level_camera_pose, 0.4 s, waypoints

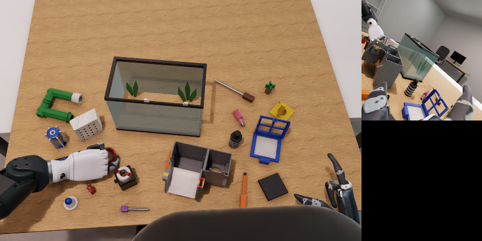R 286 716 228, -81 -4 58, 51 -53 68, 97, tips 12 67 176, 13 173 175, -3 97 122, -22 100 124, -41 101 123. L -201 865 337, 22 64 74, 96 0 -29, 47, tips -10 89 176, -11 150 186, 4 98 123, 23 100 124, 41 103 123. Camera 886, 0 89 45, 100 0 0
R572679307419496558551447568097t500500500i500500500m500500500r500500500l500500500 L450716334522564574596500471047t500500500i500500500m500500500r500500500l500500500

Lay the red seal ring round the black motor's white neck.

L450706334522564573596500471000
